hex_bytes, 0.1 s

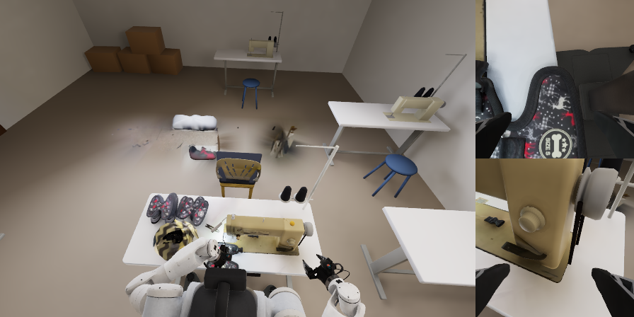R 406 1080 306, -25 58 77, 95 -2 32, 82. L -32 1206 315, 40 91 -8, -18 0 -98, 82. Camera 1256, 2 73 69, 100 -2 0

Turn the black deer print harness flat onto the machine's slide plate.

80080080080080080000083A8028647FC7CA803000
